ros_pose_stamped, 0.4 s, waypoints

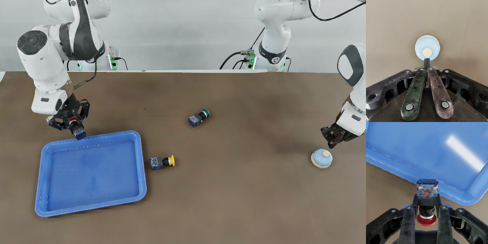R 492 -357 94, 2 3 -100, 59 -81 -1, 32. L 558 471 93, -1 -1 -100, 6 -100 1, 0. Camera 1040 -18 874, -59 1 -81, 1 100 1
right_pose: {position: {x: 0.4919, y: -0.3567, z: 0.0938}, orientation: {x: -0.951, y: -0.310, z: -0.011, w: 0.010}}
right_gripper: {position: 0.0324}
left_pose: {position: {x: 0.5585, y: 0.4713, z: 0.0929}, orientation: {x: 1.000, y: 0.029, z: -0.006, w: 0.004}}
left_gripper: {position: 0.0002}

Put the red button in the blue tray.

right_pose: {position: {x: 0.5770, y: -0.3319, z: 0.0827}, orientation: {x: -0.896, y: -0.444, z: 0.003, w: 0.000}}
right_gripper: {position: 0.0000}
left_pose: {position: {x: 0.5588, y: 0.4714, z: 0.0930}, orientation: {x: 1.000, y: 0.029, z: -0.005, w: 0.004}}
left_gripper: {position: 0.0004}
